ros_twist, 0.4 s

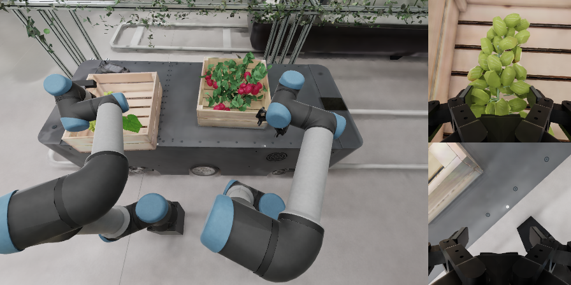R 331 -254 142, 0 1 -100, -69 -72 0, 85. L 450 548 132, 41 5 -91, 12 -99 0, 72. Camera -151 9 832, 51 -2 -86, 0 -100 2

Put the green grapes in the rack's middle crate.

right_twist: {linear: {x: 0.000, y: 0.000, z: 0.000}, angular: {x: 0.00, y: 0.00, z: 0.00}}
right_gripper: {position: 0.085}
left_twist: {linear: {x: 0.000, y: 0.000, z: 0.059}, angular: {x: 0.00, y: 0.00, z: 0.00}}
left_gripper: {position: 0.032}
